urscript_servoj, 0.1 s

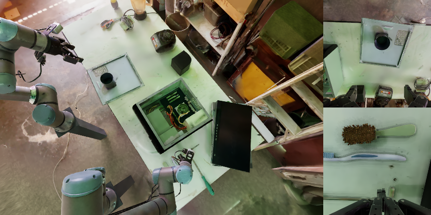R joints 63 -73 121 -149 -81 -26, 557 -395 58, 24 5 -97, -2 100 5, 2. L joints 73 -126 111 -102 -81 -16, 375 372 440, 49 1 -87, -3 100 -1, 87. Camera 449 -277 1158, 16 23 -96, 83 -56 0
servoj([1.0937, -1.2699, 2.1076, -2.5933, -1.4153, -0.4621]) # right
rq_move(250) # right
servoj([1.2757, -2.2019, 1.9387, -1.7885, -1.4184, -0.2835]) # left
rq_move(1) # left

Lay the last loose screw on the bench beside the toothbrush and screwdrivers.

servoj([1.0537, -1.2014, 2.1403, -2.6706, -1.4135, -0.4910]) # right
rq_move(255) # right
